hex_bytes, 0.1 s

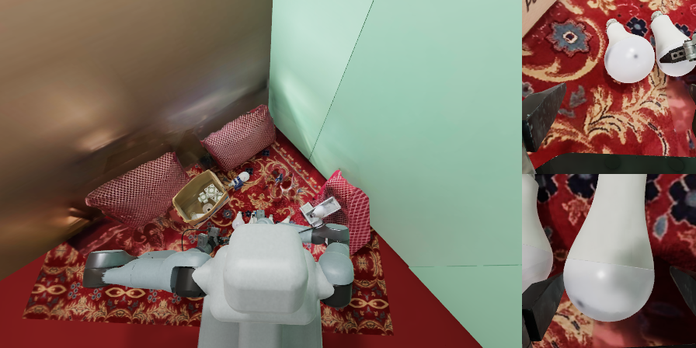R -44 1431 257, -20 96 18, 98 19 8, 86. L -207 1311 205, 36 75 55, 93 -24 -28, 100. Camera 1464, 0 92 40, 100 0 0

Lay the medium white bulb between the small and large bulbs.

7FE7FC803800800800253800800800800800800006
